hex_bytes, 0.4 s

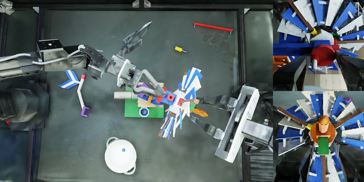R 130 398 -5, -67 67 31, -43 -1 -90, 32. L 52 424 31, 91 5 -41, 5 -100 0, 42. Camera 694, -2 100 9, 100 2 0

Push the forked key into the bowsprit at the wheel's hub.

8047F7741802804804756800800800800800800FFF
